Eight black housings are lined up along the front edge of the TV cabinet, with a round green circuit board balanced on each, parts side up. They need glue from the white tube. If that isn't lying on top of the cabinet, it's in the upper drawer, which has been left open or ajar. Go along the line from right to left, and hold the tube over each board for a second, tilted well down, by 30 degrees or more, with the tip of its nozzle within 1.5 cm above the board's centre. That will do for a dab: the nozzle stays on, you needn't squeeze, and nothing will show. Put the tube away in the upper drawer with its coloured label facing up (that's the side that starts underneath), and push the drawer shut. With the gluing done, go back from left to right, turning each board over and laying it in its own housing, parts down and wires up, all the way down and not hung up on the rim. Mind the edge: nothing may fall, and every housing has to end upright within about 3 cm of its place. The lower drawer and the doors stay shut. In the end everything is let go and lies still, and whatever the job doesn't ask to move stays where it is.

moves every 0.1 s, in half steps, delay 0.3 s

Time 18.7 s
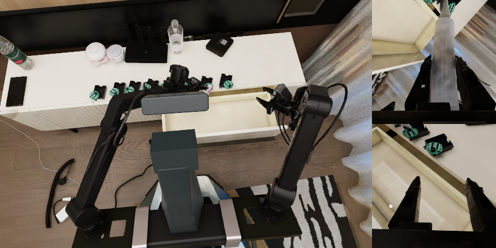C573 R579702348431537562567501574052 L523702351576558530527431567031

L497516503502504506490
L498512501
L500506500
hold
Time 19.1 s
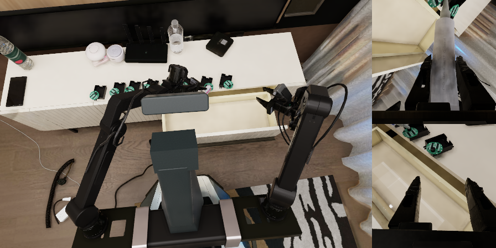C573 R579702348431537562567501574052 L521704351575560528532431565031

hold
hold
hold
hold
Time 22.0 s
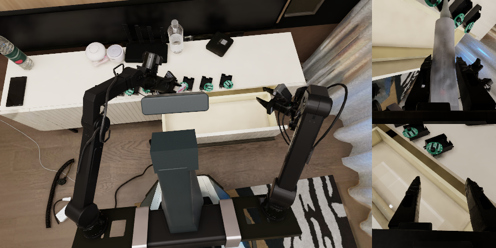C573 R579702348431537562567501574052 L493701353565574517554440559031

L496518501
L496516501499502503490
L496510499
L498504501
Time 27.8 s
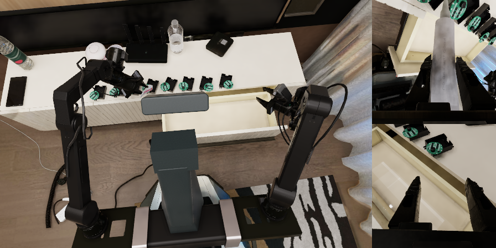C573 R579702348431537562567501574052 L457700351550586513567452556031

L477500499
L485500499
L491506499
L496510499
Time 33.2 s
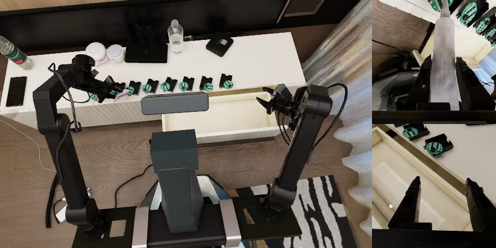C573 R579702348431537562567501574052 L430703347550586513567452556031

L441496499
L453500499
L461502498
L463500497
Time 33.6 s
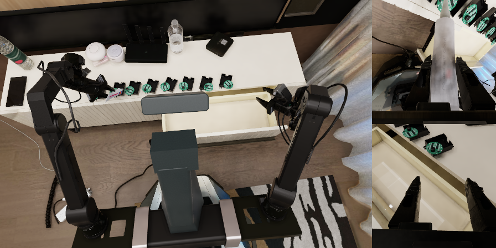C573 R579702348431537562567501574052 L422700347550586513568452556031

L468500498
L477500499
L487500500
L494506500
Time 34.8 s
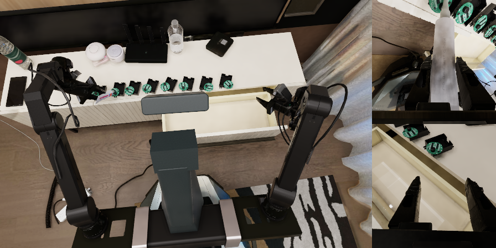C573 R579702348431537562567501574052 L413703346550586513567452556031

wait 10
R487504513490506508500 L497486497500496500490
R473510526480512515500 L492472496500492500490
R458512533475512519500 L468474492500490500490
R449510531473510521500 L446484488501488497490
R449510530473510520500 L427496484499484498490
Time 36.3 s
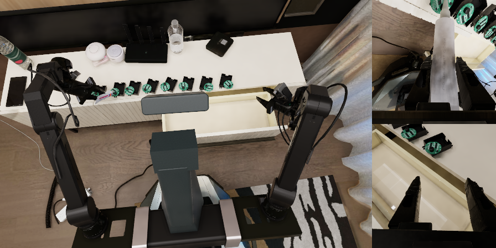C573 R579703350433538563570507571052 L412702346550586513567452557031

R449508530475510519500 L422502481498484501490
R462500519485504513500 L449502485498490501490
R459500518485504511500 L457502491500490500490
R454506521476512516500 L457502491499490498490
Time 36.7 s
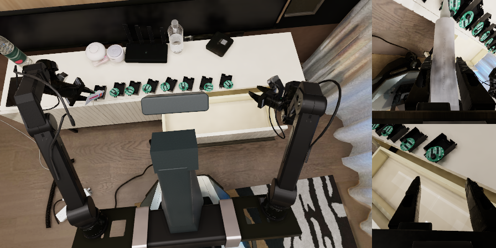C573 R571707355434542562575530559052 L401699343550585518561451562031

R440504524473512520500 L466514492500490500490
R436502523473510520500 L484528495498492501490
R435500521472512518500 L501520497
R435498519474512517500 L506506498
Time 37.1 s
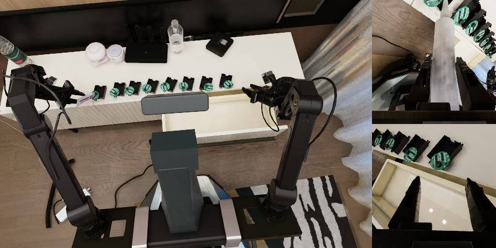C573 R565708359434544561575547547052 L392700341549585521556451566031

R431496514474512517500 L504500501
R430496512471512516500 L504500501
R427494509471512516500 L503498503
R429490509473512515500 L503498503
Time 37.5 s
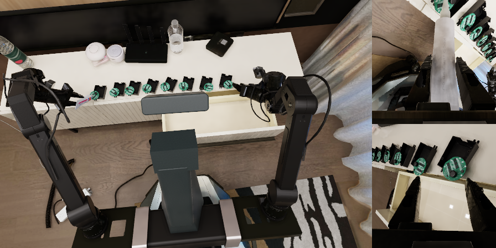C573 R554710363436549559573563527052 L391703341548585522554451568031

R449490504484506509500
R458490501488504508500
R462492500486508509500
R460492499485506507500
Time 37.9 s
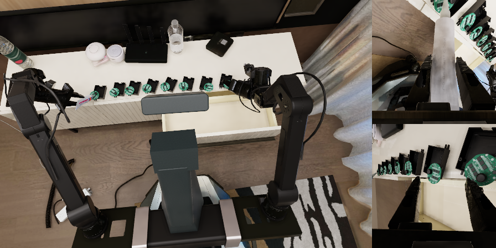C573 R543710365437554555568574506052 L391704341548585522554451568031

R464490499489504506500
R475490500495502504500
R485498499495502504500
R489506499491504505500
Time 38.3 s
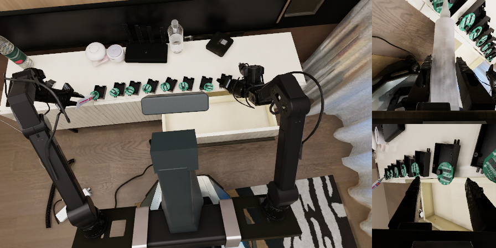C573 R537710365437557553564577494052 L391703341548585522554451568031

R489512499489506506500
R489514499489506504500
R489520497489504504500
R489514497492502503500
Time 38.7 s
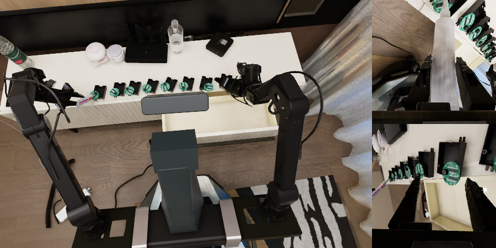C573 R535710366437557553561578489052 L391703341548585522554451568031

R492508496
R494504496
R495500497
R496500499
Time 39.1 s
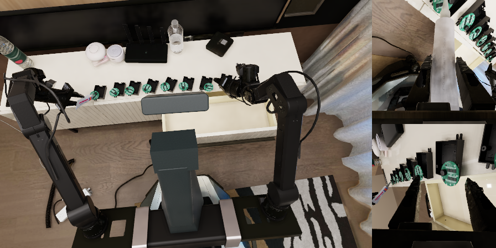C573 R534712366437559551559579483052 L391703341548585522554451568031

R495500497
R496500499
hold
hold
hold
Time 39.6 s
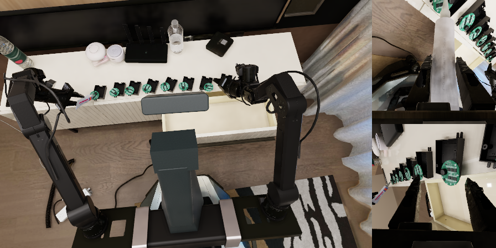C573 R534712366437559551559579482052 L391703341548585522554451568031

hold
R482494489491508503500 L508484499499500496490
R465484478482516504500 L516466499498498494490
R448474469481516506500 L542470499494498487490
R444464470482516508500 L565480498490500482490
R454468475485512507500 L566490497488502483490
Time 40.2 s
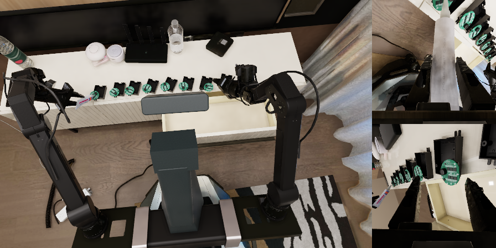C573 R532713365440561551558578475052 L392702341549584521553451569031

R456470476485512507500 L566492497488500483490
R459472478485514505500 L571490498487500481490
R455468477485514507500 L577490496487500481490
R453468478485514507500 L578490493487500479490
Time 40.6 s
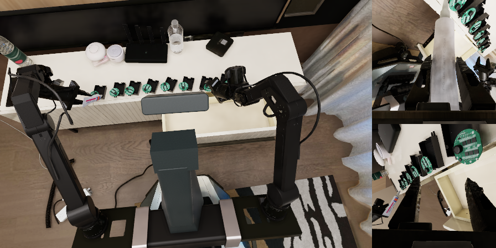C573 R524710359444567549551575457052 L403698340558580516548451573031

R455468477485514507500 L578490493489500478490
R455470477484514508500 L577490496487500479490
R454470475484514508500 L577490496487500479490
R455470477483514506500 L577490496487500479490
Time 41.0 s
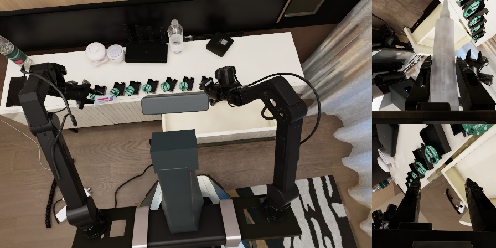C573 R516706355448571547542570442052 L417696339568573509540452578031

R455470477485514505500 L576492494487500481490
R453470478485514507500 L576492494489502480490
R454472475484514508500 L576490494489502478490
R454474475484514508500 L576490494487500479490
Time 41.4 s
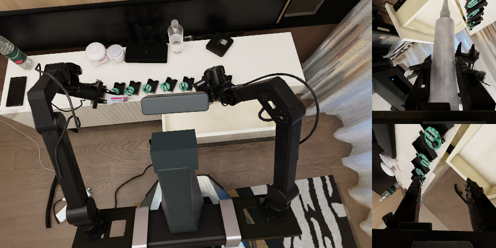C573 R509703350451576543532562428052 L432694339578563504532456584031

R454476475483514506500 L577492496487500479490
R453480473481514506500 L578492493487500479490
R453482473481512506500 L576492494489500480490
R456482475483512506500 L570492494490502482490
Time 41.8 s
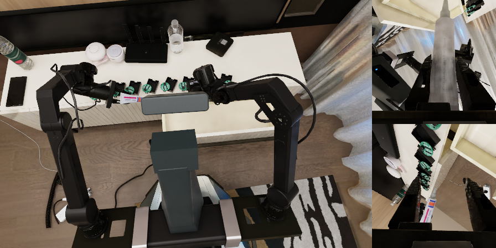C573 R501698346453578540519554418052 L447692338586552499526460588031

R459482478485512505500 L559492495492502484490
R464486480487510504500 L547494497493500485490
R470488485489508504500 L538498494494500489490
R482494489494504502500 L524500496497500492490
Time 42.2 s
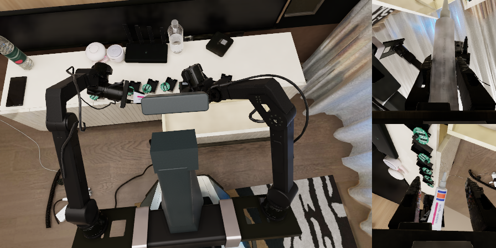C573 R493694341454581535507543410052 L461690337592540495520465591031

R484494490494504502500 L518496498498500494490
R484496490492506501500 L516496499498500494490
R482494491494506502500 L516496497
R484494490494504502500 L514496498499500496490
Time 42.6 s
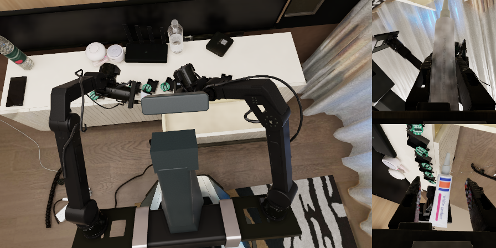C573 R488692339454583532501537407052 L468690337594534494518467593031

R486496490494504502500 L515496499496500495490
R485494494494504502500 L515496499
R487494494496504501500 L514498498499500496490
R492498496 L508500499
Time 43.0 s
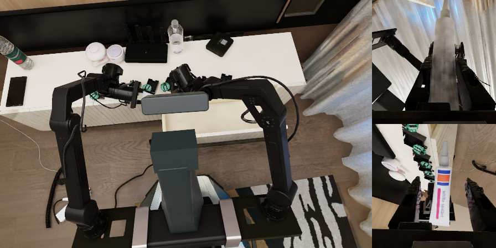C573 R485691337454584530497532405052 L470690337595531494517469594031

R497500497
hold
hold
hold
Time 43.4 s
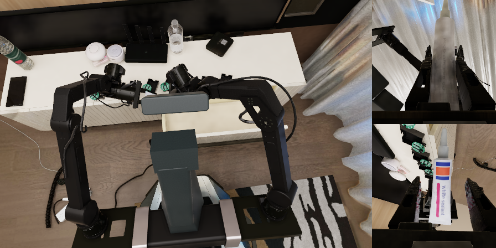C573 R484690336454584529494530405052 L472689336595530493516470594031

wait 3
R491512505
R482526508
R477538512
R477544512498498501500
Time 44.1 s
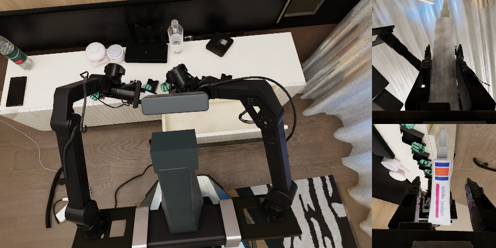C573 R483690336454584529494530405052 L473689337595529493516469594031

R481538513
R488534515
R493520511
R498508507
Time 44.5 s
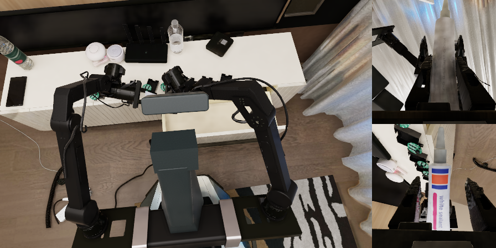C573 R479695337454584529495530405052 L473689337595529493516469594031

R500502506502500499460
R500498506503500501460
R501500504501500502474
R501500502498500501484
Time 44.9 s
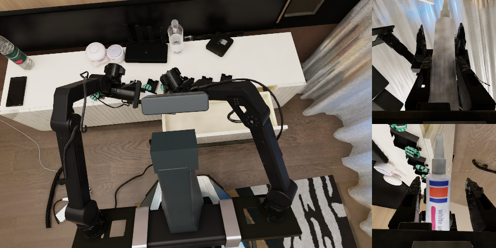C573 R478699338454584528495529404045 L473689337595529493516469594031

R500498500500498500484
R500500500500498500484
L500500500500500500524
L500502500500500500524
